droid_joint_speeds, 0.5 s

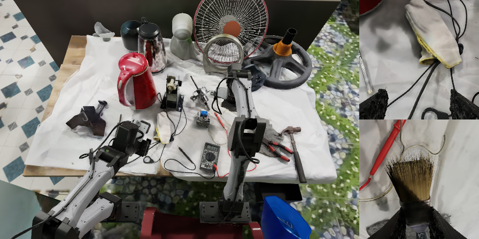R joints -4 126 118 -76 10 -63, 447 -287 110, 7 -18 -98, 85 -51 16, 23. L joints -23 58 40 -31 0 0, 269 116 134, 60 -26 -76, -40 -92 0, 60. Camera -101 -21 968, 49 -2 -87, 0 -100 2

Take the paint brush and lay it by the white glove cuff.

[0.19, -0.19, -0.18, -0.07, -0.09, 0.90, 1.00, -0.13, -0.02, -0.04, 0.10, -0.01, -0.01, 0.36]
